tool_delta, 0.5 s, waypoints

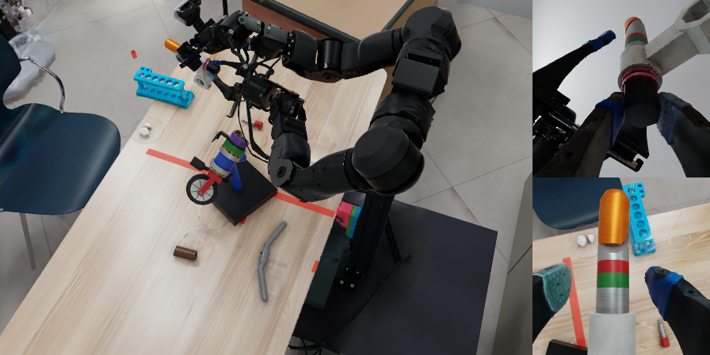R -181 924 970, -60 69 41, 56 0 83, 51. L -121 935 928, -84 -6 53, -40 73 -55, 21. Camera 1240, 0 83 56, 100 0 0

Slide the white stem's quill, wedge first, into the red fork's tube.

R503500500500502500501 L499498504500500499479
